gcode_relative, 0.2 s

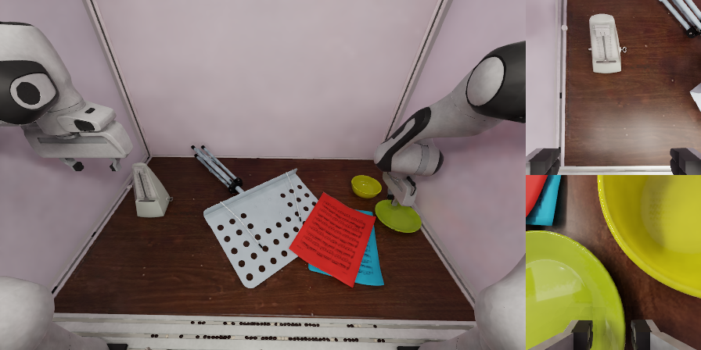R 526 -500 29, -18 2 -98, 98 -12 -18, 28. L 334 403 325, 2 -1 -100, 0 -100 1, 78. Camera -87 4 652, 77 0 -64, 1 -100 1

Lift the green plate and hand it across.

T1 G91 G1 X-1.3 Y0.8 Z-7.7 A0.0 B0.0 C0.0 S29.8
